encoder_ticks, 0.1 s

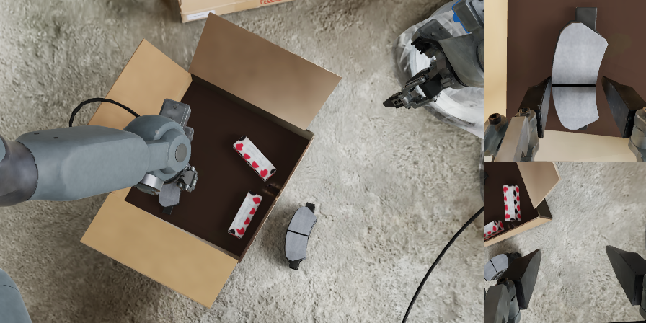R joints 19 30 -95 86 88 -29 -20, 422 -263 201, 8 43 -90, 53 -78 -33, 61. L joints -4 -69 103 -74 -124 25 -28, 368 128 21, 0 0 -100, -44 -90 0, 46. Camera 136 38 1331, 19 -3 -98, -15 -99 0
2260,2385,968,3032,3051,1716,1821,61,2005,1265,3214,1206,637,2338,1734,46

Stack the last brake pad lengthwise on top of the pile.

2260,2385,968,3032,3051,1716,1821,63,1975,1282,3210,1153,619,2341,1706,28
